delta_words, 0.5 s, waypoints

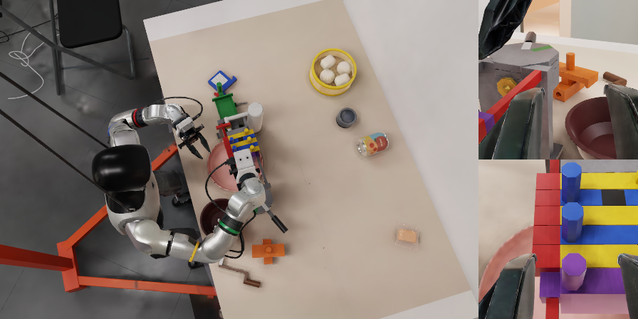R -1 1219 395, -25 56 79, 95 1 30, 36. L -110 1219 408, 60 -5 -80, -80 0 -60, 27. Camera 1413, 0 95 30, 100 0 0

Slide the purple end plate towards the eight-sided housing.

R left 4 down 28 away 10 tipaway 0 open 1 L right 0 tipaway 0 close 1
